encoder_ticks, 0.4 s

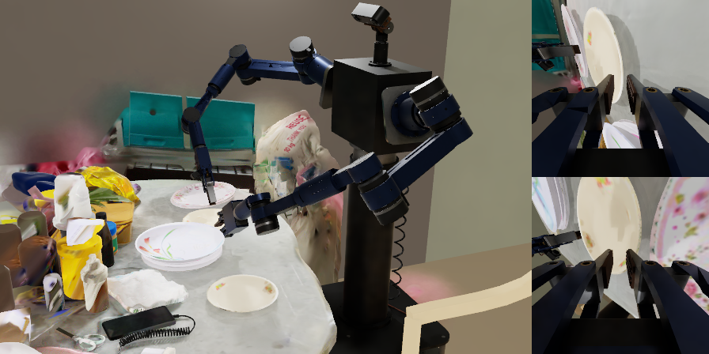R joints 153 -31 84 -32 44 2, 440 -219 56, -3 67 -74, -9 -74 -66, 17. L joints 26 65 -71 25 -18 4, 469 -29 35, 13 -80 -59, 0 60 -80, 17. Camera 935 1678 851, -32 -88 -34, -94 34 0
3786,1692,2998,1687,2553,2066,17,2348,2784,1246,2329,1839,2088,17

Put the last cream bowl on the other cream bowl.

3786,1692,2998,1687,2553,2066,19,2349,2815,1278,2327,1837,2090,18
